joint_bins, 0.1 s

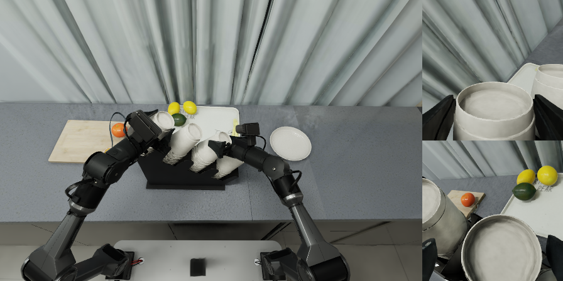R joints 17 76 -72 52 35 -23, 333 -76 267, 64 67 -38, 50 -73 -47, 91. L joints -30 72 -90 4 38 28, 326 105 370, 86 -44 -28, -51 -68 -52, 64. Camera -82 -27 883, 56 -2 -83, 1 -100 3

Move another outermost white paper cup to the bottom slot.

123 125 128 129 134 128 220 128 128 128 129 128 128 133
